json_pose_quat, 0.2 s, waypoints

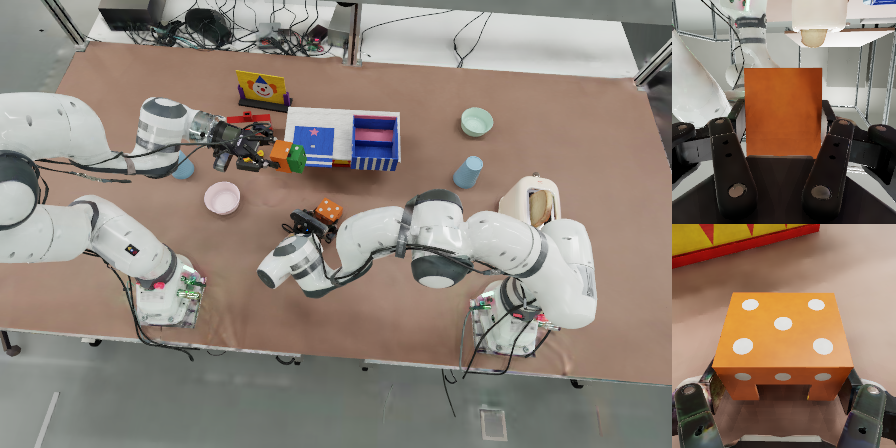R 250 49 19, 80 -42 -44, -46 -89 0, 72. L 264 176 345, -18 -97 -19, 98 -18 0, 54. Camera -292 -4 1190, 40 2 -92, 8 -100 2
{"right": {"position": [0.250, 0.049, 0.019], "rotation": [0.125, 0.823, -0.204, 0.515], "gripper": 0.072}, "left": {"position": [0.264, 0.176, 0.345], "rotation": [0.407, 0.592, 0.494, -0.489], "gripper": 0.054}}

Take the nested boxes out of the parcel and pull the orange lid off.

{"right": {"position": [0.248, 0.046, 0.019], "rotation": [0.131, 0.824, -0.206, 0.511], "gripper": 0.032}, "left": {"gripper": 0.014}}
